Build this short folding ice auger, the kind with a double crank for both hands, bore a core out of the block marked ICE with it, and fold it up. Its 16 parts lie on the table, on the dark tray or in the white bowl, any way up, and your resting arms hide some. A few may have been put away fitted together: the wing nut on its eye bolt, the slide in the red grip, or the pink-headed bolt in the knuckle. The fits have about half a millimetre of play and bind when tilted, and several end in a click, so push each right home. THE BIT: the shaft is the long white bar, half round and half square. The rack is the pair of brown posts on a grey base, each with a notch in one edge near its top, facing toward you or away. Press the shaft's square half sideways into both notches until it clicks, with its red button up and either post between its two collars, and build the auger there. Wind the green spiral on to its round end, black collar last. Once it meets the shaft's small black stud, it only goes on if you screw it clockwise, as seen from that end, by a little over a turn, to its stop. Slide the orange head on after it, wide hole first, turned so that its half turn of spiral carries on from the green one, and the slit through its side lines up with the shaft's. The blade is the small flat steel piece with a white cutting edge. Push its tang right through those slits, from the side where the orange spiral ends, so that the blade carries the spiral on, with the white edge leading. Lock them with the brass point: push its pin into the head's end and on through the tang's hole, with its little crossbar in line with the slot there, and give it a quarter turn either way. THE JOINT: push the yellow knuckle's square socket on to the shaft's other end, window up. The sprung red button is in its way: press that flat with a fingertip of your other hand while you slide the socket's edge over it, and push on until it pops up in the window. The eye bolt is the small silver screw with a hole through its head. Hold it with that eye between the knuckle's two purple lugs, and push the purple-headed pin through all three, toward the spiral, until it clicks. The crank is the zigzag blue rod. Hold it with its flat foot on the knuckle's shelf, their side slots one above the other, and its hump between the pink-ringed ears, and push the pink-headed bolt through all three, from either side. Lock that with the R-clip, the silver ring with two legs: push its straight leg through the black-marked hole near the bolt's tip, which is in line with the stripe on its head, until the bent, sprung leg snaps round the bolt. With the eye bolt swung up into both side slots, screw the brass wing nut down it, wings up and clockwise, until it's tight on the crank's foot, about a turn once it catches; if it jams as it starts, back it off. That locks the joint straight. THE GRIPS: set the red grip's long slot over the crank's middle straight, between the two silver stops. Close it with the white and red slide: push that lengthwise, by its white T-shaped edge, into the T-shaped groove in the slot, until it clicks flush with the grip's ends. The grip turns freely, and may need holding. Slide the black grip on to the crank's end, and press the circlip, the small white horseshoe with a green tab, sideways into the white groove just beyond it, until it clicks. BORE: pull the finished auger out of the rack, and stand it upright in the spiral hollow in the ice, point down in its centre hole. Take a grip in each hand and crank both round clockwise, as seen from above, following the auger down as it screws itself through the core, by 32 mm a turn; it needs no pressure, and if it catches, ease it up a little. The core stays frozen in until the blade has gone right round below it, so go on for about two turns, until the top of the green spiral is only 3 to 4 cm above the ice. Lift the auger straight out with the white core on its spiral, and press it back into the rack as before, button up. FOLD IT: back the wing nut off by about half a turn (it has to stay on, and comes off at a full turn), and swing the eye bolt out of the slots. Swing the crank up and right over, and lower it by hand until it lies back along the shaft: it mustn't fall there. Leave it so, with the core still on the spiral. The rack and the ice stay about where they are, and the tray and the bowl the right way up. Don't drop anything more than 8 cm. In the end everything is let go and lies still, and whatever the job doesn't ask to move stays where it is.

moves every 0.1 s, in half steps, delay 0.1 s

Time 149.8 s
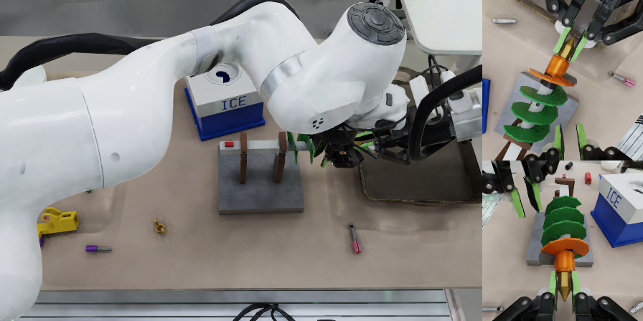C559 R563676365414550503498490599018e607580263 L542668352502600509559506419017e434597290

R492500500
R492498498
R492498498
R492498498
R492498498
R492498498
R492498498
R492498498
R492498498
R494500499500498500514
R494500499500498500507
R496502499500498500513
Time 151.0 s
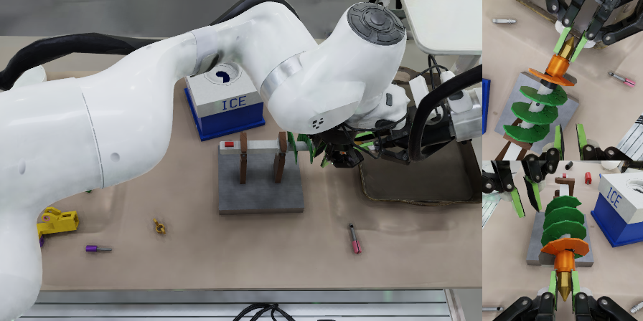C559 R563676365414550503498490600021e607580263 L542668352502600509559506419017e434597290

R504504501500500500505
R510504502500502500505
R506502501
R504500501
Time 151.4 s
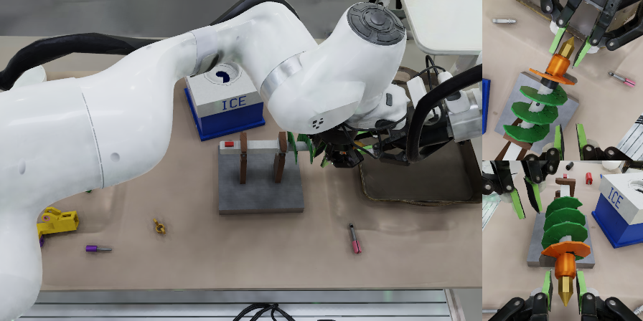C559 R562677365413550503498491600030e607580263 L542668352502600509559506419017e434597290

R506500501
R506500501
R504500501
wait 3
R529484499 L478458497496488499500
R554468499 L456418496490476498500
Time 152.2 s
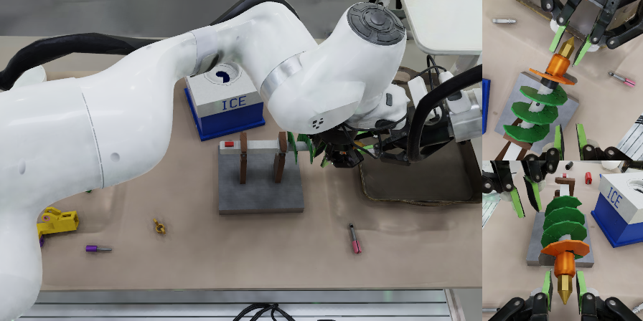C559 R564676365414550503498490599030e608579261 L541666351502600508562505421017e432596289

R536446496489506495500 L435394495488472499500
R493442494478512489500 L438406493488472499500
R435438497466522479488 L438424491488468499505
R416438500457532475488 L428424491487466501505
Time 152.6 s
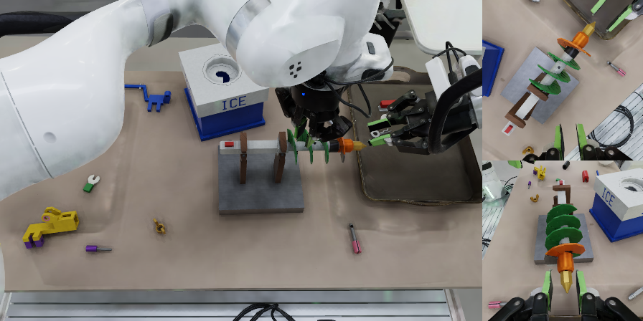C559 R566666365417555503505502600029e609579255 L529647350502600501576499435017e427591286

R404444497455536473482 L414432490485466501506
R405452500457536473492 L410444489485464501500
R409468501459540474484 L400470490485462503500
R407476500461542472492 L394484487485462504500
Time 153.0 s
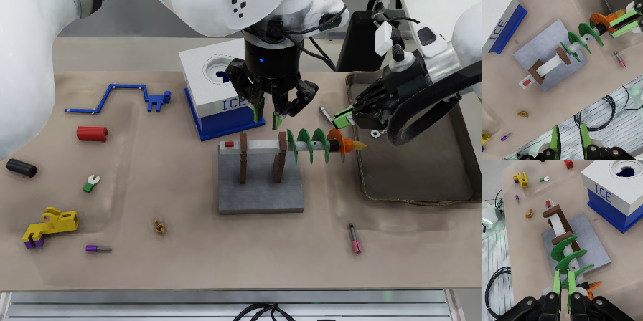C559 R546654364429571502534531589009e606579247 L510633349503600491591494458024e418586280

R407490500463544473492 L397510485485464504505
R407496502465546473500 L396524487487468503505
R408512505467548474500 L400542488489472503506
R407518502470548472500 L402548489491474504500
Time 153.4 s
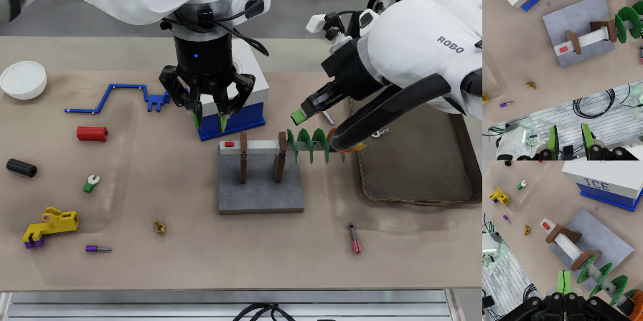C559 R524653363447585502571543556000e599579252 L485636346503598480599494486030e407581269

R405532502474550473500 L408556488491476504500
R406540506476552472500 L410560489493480502500
R408554505480552473500 L412562491495482503505
R406560504482552473500 L410562491495484503505
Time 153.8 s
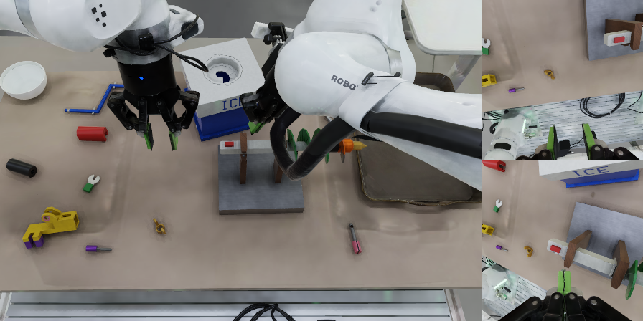C559 R507660363464593501591535522000e593580261 L468646344503597475600497501032e401579261

R446536503491530486500 L410560491495488503506
R484508506499508496500 L410560491496490501500
R511490505 L405554492498490501500
R501498494 L401550493498492501500
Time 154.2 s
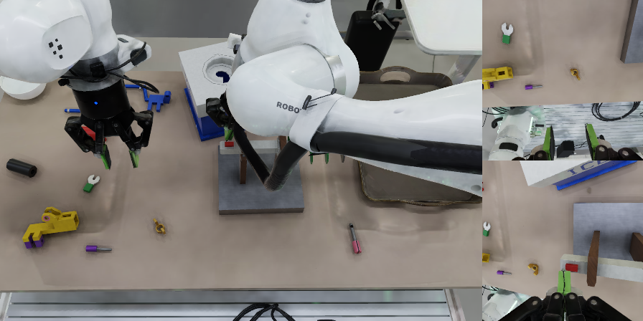C559 R498666364473596502596527503000e589581270 L448659342504596471599499510039e397579253

R495504495 L397538492500494502505
L397530492500496502505
L403538483
L413554479
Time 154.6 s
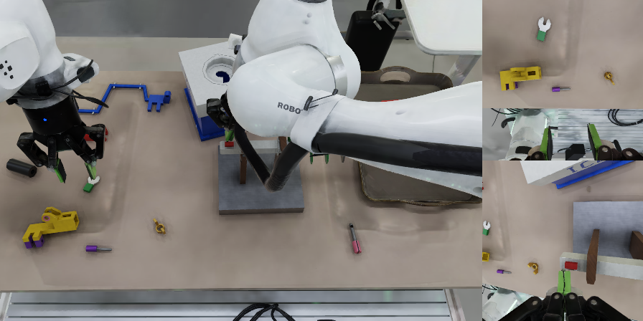C559 R498666363473596501596527503000e589581270 L424668339504595470599500515045e393579246

L420572474
L422574475
L420572474
L420572474
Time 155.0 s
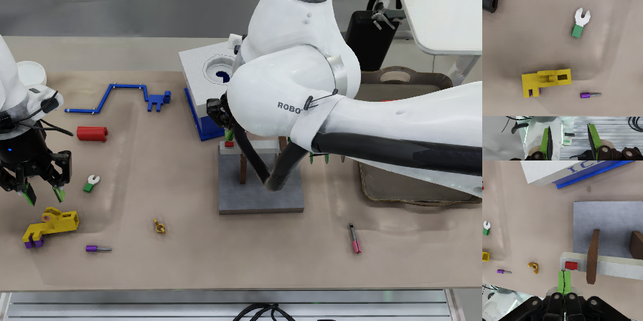C559 R498666363473596501596527503000e589581270 L407683334504595470599500515045e391580242

L420572474
L422572475
L454542487
L488512499
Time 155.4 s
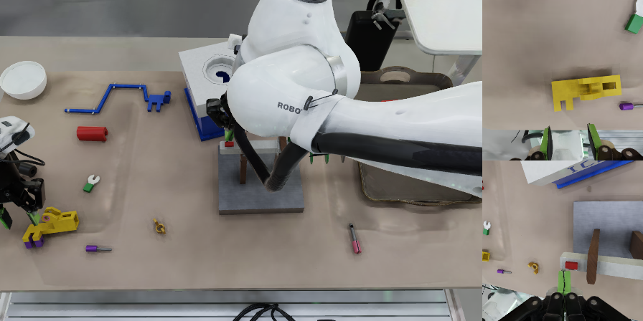C559 R498666363473596501596527503000e589581270 L392697328505595470599500515045e390580240

L505494505
hold
hold
hold
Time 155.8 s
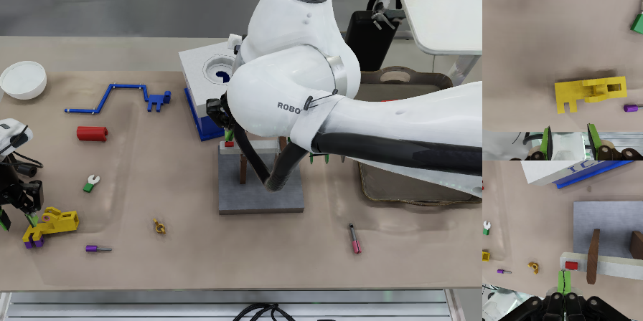C559 R498666363473596501596527503000e589581270 L393696329504595470599500515045e390580241

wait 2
L501526494
L503548486
L503542488
L502528492
L502522492
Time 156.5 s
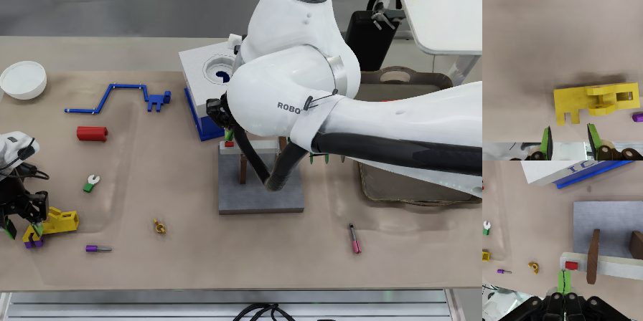C559 R498666363473596501596527503000e589581270 L393703327504595470599501515045e390580243

L502532490
L501524494
L500514498
L501512496
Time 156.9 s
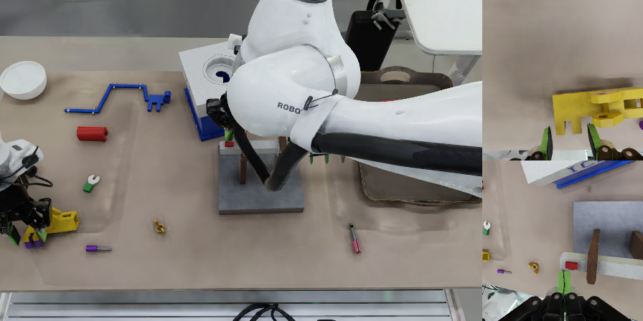C559 R498666363473596501596527503000e589581270 L394708325504595470599501515045e391579245

L501516494
L501516494
L501514496
L501514496
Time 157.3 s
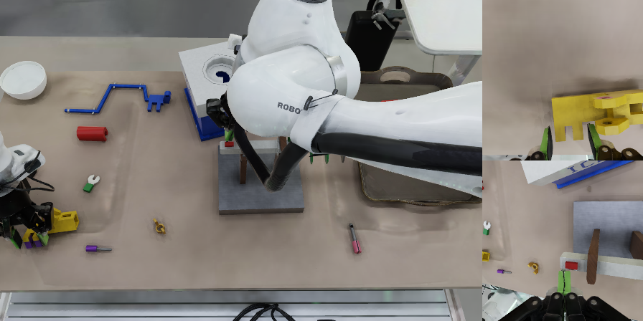C559 R498666363473596501596527503000e589581270 L394711324504595470599501515045e391579246

L502510499
L502504499
hold
hold
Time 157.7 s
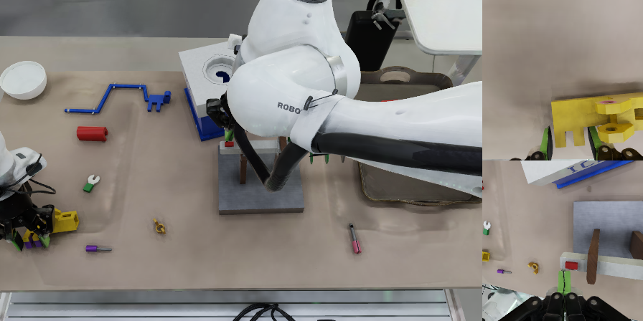C559 R498666363473596501596527503000e589581270 L394713324504595470599501515045e391579247

hold
L502500500500502500460
L502500500500502500460
L500500500500500500460
L500500500500500500467
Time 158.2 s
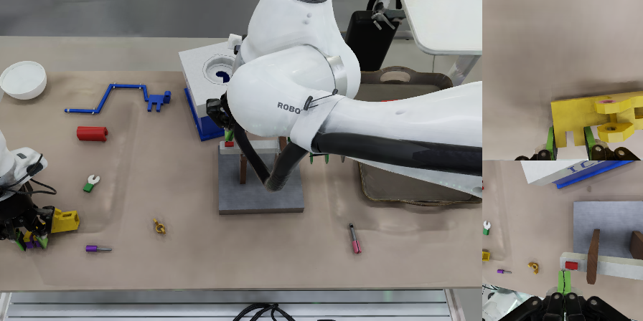C559 R498666363473596501596527503000e589581270 L394713324504595470599501514033e391579247

L500500500500500500467
L500500500500500500467
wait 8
L500476500
L500454500
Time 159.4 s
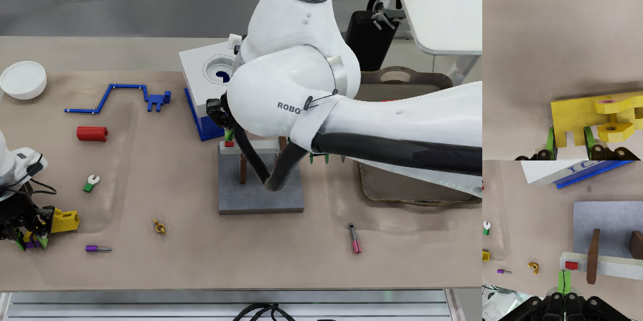C559 R498666363473596501596527503000e589581270 L394712324504595470599500514033e391579246

L500438500
L499444498
L498472500
L498490500
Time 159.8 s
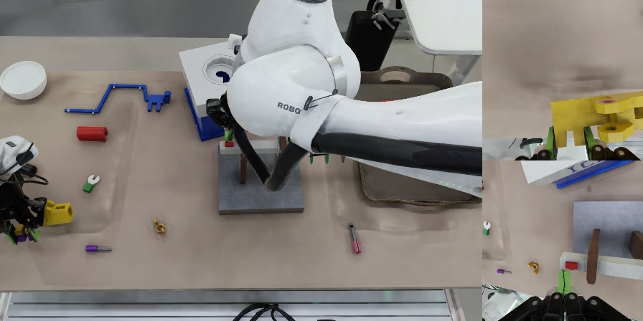C559 R498666363473596501596527503000e589581270 L394702324504595470599500514033e390580239

hold
hold
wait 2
L542490521510502500490
L585480541520504501490
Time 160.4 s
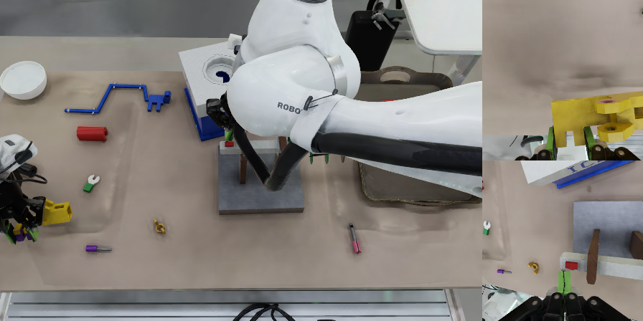C559 R498666363473596501596527503000e589581270 L396701326504596473599500513033e390581237

L614474546526504502490
L603476543524504502490
L598478544525504500490
L602476545525504500490
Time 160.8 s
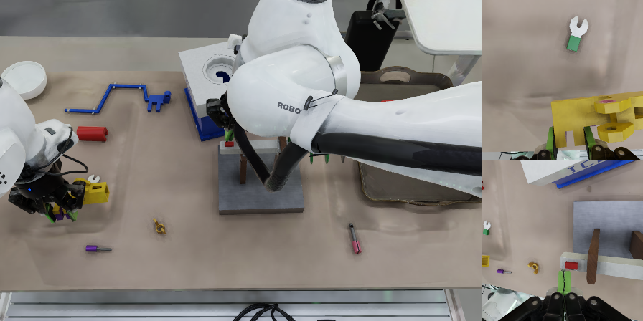C559 R498666363473596501596527503000e589581270 L419695336502600492600499509033e391581236

L602476545524504502490
L602478547522504503490
L602478547522504503490
L602476547524504504490
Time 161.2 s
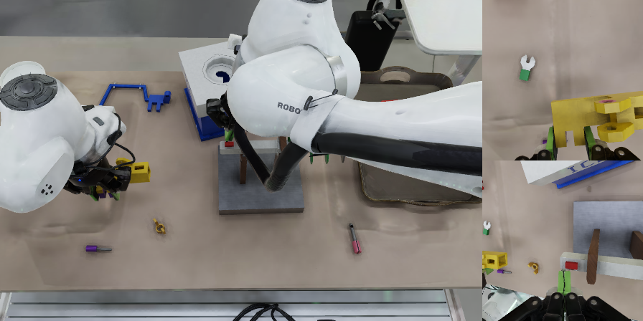C559 R498666363473596501596527503000e589581270 L438691344500600508600499506033e393580238

L598476546524504504490
L599476549524504504490
L580484536516502502490
L560490523510500502490
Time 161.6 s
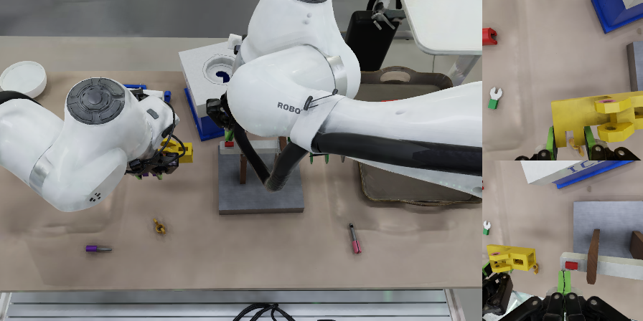C559 R498666363473596501596527503000e589581270 L459686354499597524600501503033e399579245

L543496510
L544498506
L524502502
L505498503
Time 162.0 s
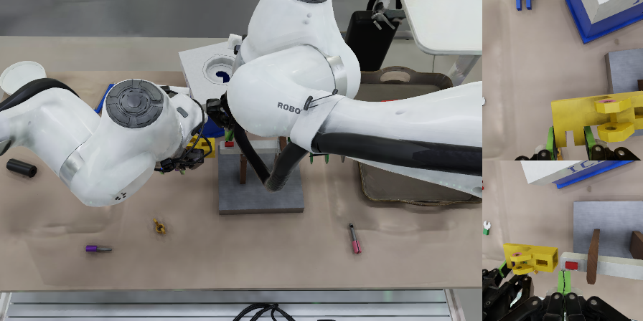C559 R498666363473596501596527503000e589581270 L469685356498596527600501502033e402579250

L496496501
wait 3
L505500497
L509502496500502500490
L513502499
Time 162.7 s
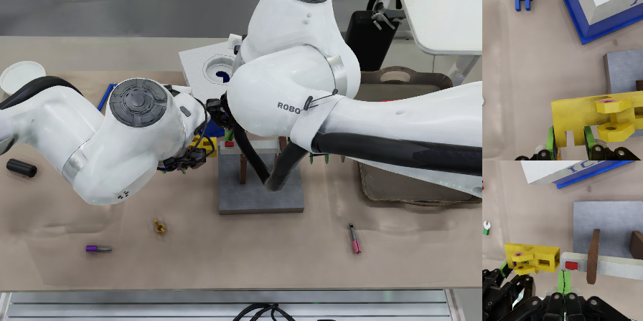C559 R498666363473596501596527503000e589581270 L469685356498596527600501502033e402579251

L512502501
L514500503
L514500503
L510500502
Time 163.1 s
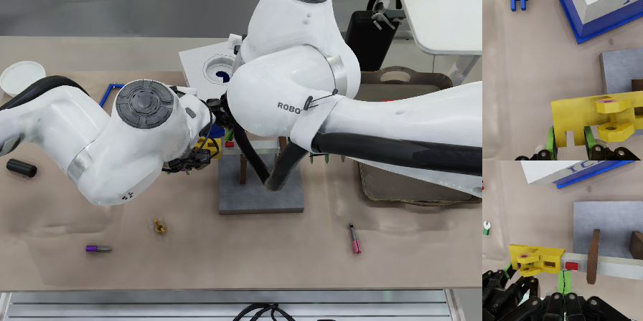C559 R498666363473596501596527503000e589581270 L472685355498596527600502502033e403579252

L506500501
hold
hold
R502512500
R502524500500498500499
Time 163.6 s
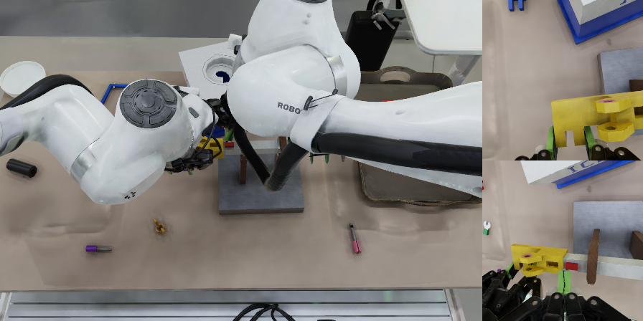C559 R498666363473596501596527503000e589581270 L472685355498596527600501502033e403579252

R501528502
R500514502
R500508500
R500510500500498500500
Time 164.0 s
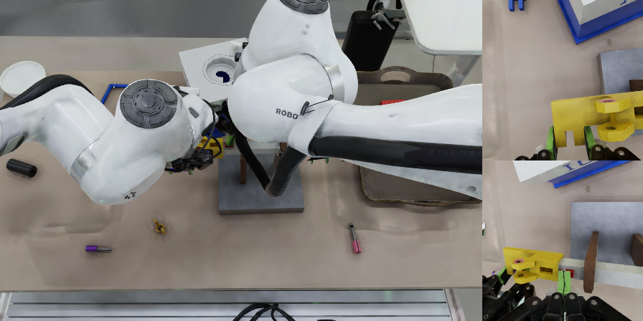C559 R498670363473596501596527504000e589581271 L472685355498596527600501502033e403579252

R500514500
R498510501
R498510501
R498514500
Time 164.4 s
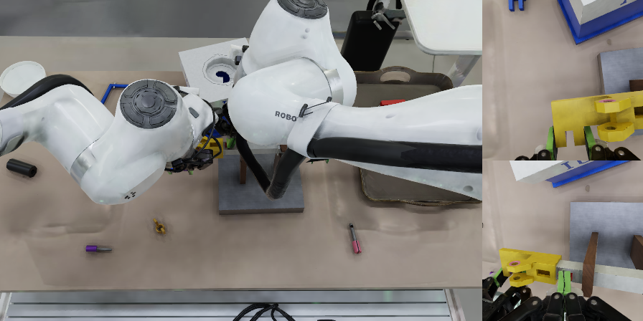C559 R498672363473596501596527504000e588582271 L472685355498596527600501502033e403579252

R498514500
R498506500
hold
hold
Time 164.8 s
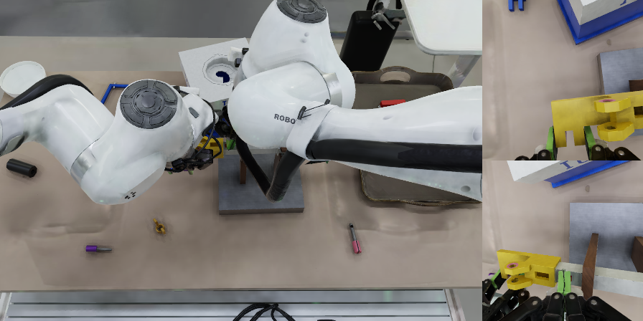C559 R498674364473596501596527504000e588582272 L472685356498596527600501502033e403579253

hold
L502500499
L504500499
L507500498
L509498498
L507498498
L509498498498498500490
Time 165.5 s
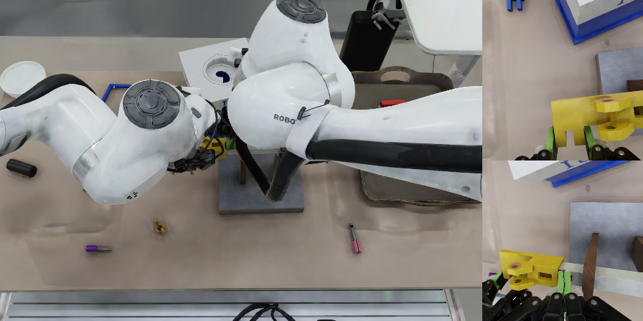C559 R498674363473596501596527505000e588582272 L474685355498596527600501502033e403579253

L507500498
L505500497
hold
L502498499
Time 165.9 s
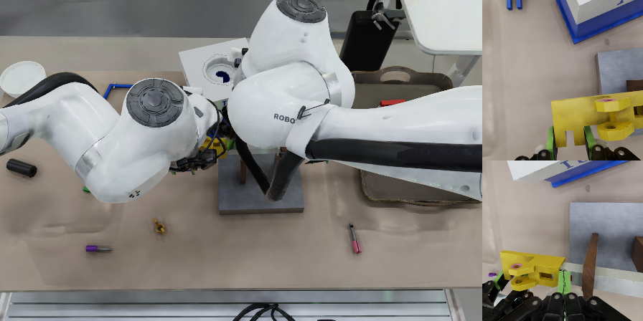C559 R498674363473596501596527504000e588582272 L474685355498596527600501503033e404579253

L502498499
L502498499
L502498499
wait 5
L498500500502500500490
L494500501504500501490
L490500500
L487500501506500501490
L487502501
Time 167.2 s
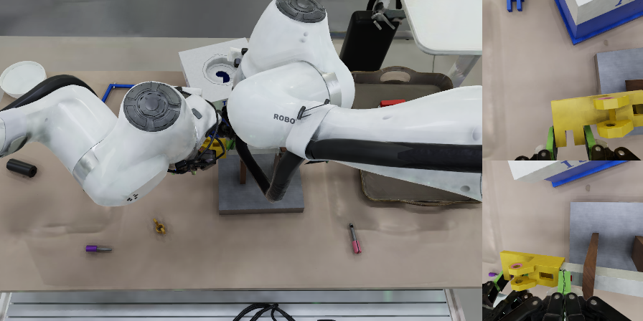C559 R498674363473596501596527505000e588582272 L474685355499596528600501502033e403579252

L487502501
L487504501
L487504501
L487504501
L487504501
L487504501
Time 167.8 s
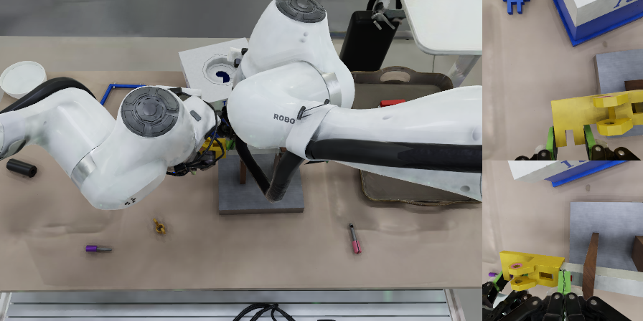C559 R498674363473596501596527505000e588582272 L473685355498595530600501502033e403579251

L492502500
L498502501
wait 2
R502490500498500500500
R501478502
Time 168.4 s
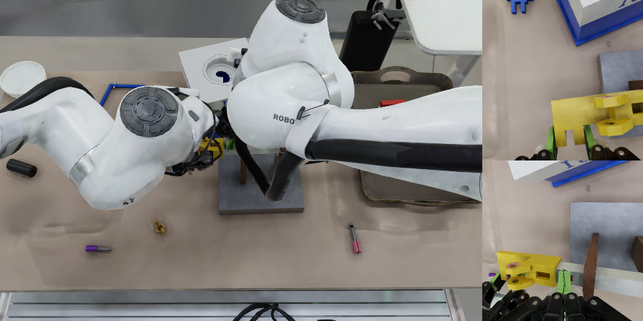C559 R498674363473596501596527504000e588582272 L472685355498595530600502503033e403579251

R501480502
R501488502
R502496500
R501492502
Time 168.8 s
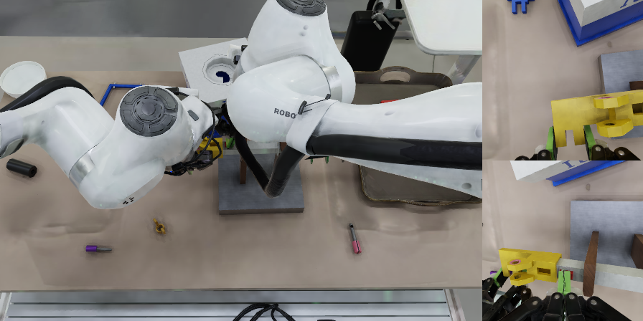C559 R498672363473596500596527504000e588582272 L472685355498595530600502503033e403579251

R500492502
R501494502
hold
hold
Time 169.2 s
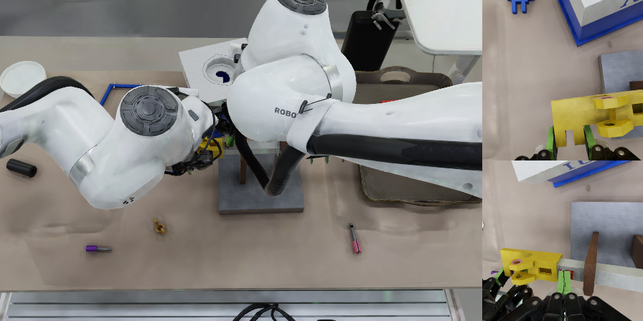C559 R498671364473596500596527504000e588582272 L472685355498595530600502503033e403579251

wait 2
R500506500
R500512500
R498512500
R498512501
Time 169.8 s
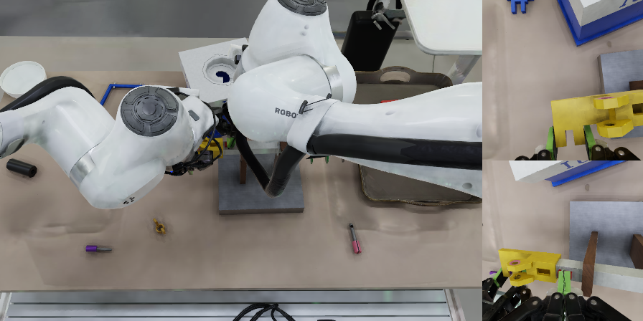C559 R498673364473596500596527504000e588582272 L472685355498595530600502503033e403579251

R498512500
R498512500
R498508500
R498504500
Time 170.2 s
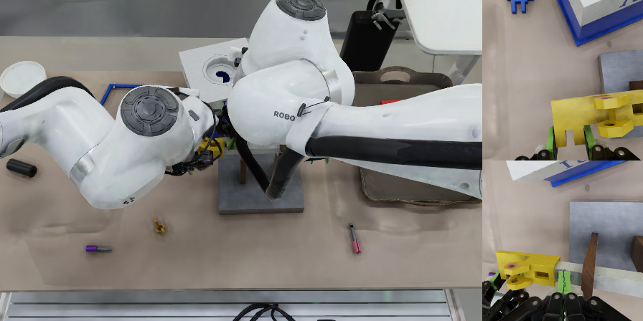C559 R498674364473596500596527504000e588582272 L472685355498595530600502503033e403579251

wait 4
L504500499502500499490
L508500500504502499490
L510500502507502498490
L510500500507502498490
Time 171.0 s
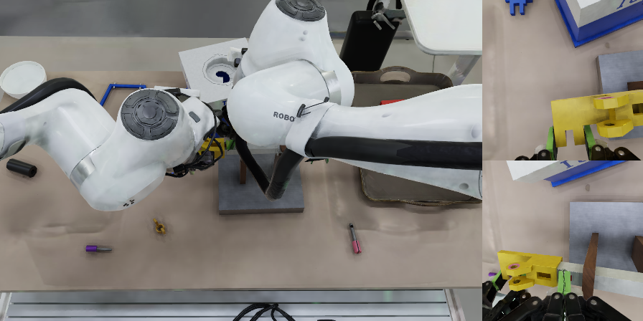C559 R498674364473596500596527504000e588582272 L473685356498595531600501502033e403579251

L506498499
L502496499
L502496499
L502496499
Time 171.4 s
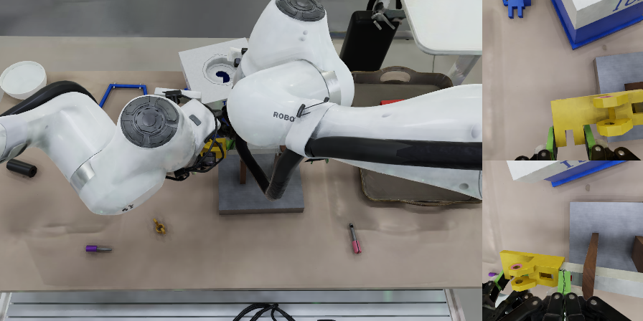C559 R498674364473596500596527504000e588582272 L474685356499594534600500501033e403579251

L502496499
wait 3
L498498500
L494500501
L490500500
L485500501
L487500501
L489500502
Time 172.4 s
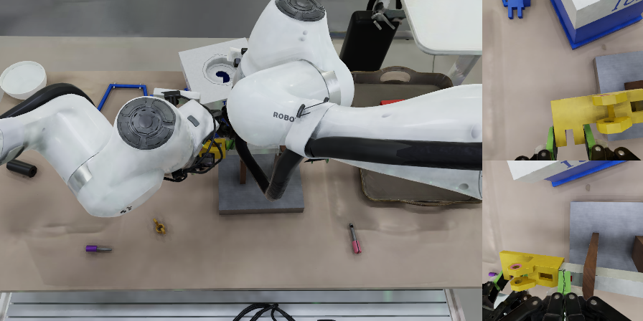C559 R498674363473596500596527504000e588582272 L473685355500594534600500501033e403579250

L493500502
L493500502
L493500502
L491500502
L493500502
hold
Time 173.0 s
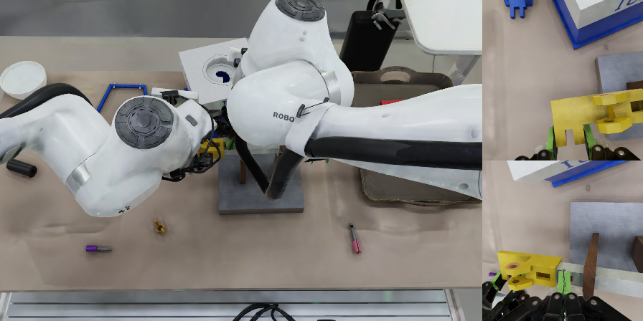C559 R498674364473596500596527504000e588582272 L472685355500594534600500501033e403579249

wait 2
R502490500
R502480500
R502480500
R502488499
